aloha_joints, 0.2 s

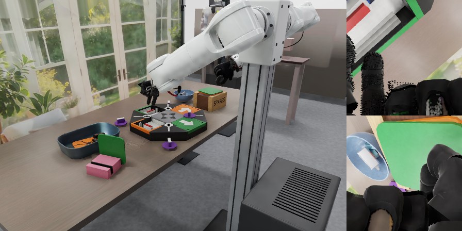R joints -38 7 0 -102 -65 -16 -24, 353 -400 138, 0 0 -100, -82 -58 0, 0, tips 6 -150 186, 8 -140 173, 0 -131 118, 8 -123 102, 20 -127 101. L joints 33 -80 -6 -63 57 25 -30, 573 -36 78, -1 -1 -100, 99 -11 -1, 19, tips -26 146 188, -11 161 180, -19 132 96, -3 134 89, 8 132 78. Camera -325 938 550, 56 -73 -38, -79 -61 0
[0.584, -1.400, -0.100, -1.101, 0.998, 0.442, -0.531, 0.21, -0.026, 0.146, 0.188, -0.011, 0.161, 0.180, -0.019, 0.132, 0.096, -0.003, 0.134, 0.089, 0.008, 0.132, 0.078, -0.657, 0.127, -0.007, -1.785, -1.129, -0.276, -0.424, 0.00, 0.006, -0.150, 0.186, 0.008, -0.140, 0.173, 0.000, -0.131, 0.118, 0.008, -0.123, 0.102, 0.020, -0.127, 0.101]

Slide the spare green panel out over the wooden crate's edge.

[0.584, -1.400, -0.100, -1.101, 0.998, 0.442, -0.531, 0.22, -0.025, 0.146, 0.188, -0.011, 0.161, 0.180, -0.019, 0.132, 0.096, -0.003, 0.134, 0.089, 0.008, 0.132, 0.078, -0.654, 0.068, -0.002, -1.755, -1.119, -0.271, -0.394, 0.00, 0.006, -0.150, 0.186, 0.008, -0.140, 0.173, 0.000, -0.131, 0.118, 0.008, -0.123, 0.102, 0.020, -0.127, 0.101]
